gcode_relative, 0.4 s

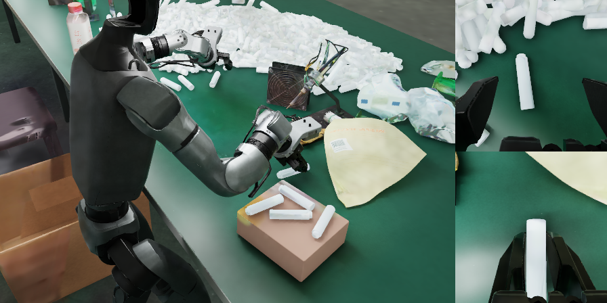R 344 -149 27, 55 -6 -83, -9 -100 1, 17. L 391 324 71, 61 44 -66, 61 -79 4, 80. Camera -211 -748 693, 40 68 -61, 86 -51 0

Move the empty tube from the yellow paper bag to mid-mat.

T1 G91 G1 X1.2 Y1.3 Z17.6 A-0.7 B-1.6 C7.5 S3.4
T2 G91 G1 X-5.7 Y-37.8 Z15.3 A-3.0 B-1.4 C-11.4 S81.5
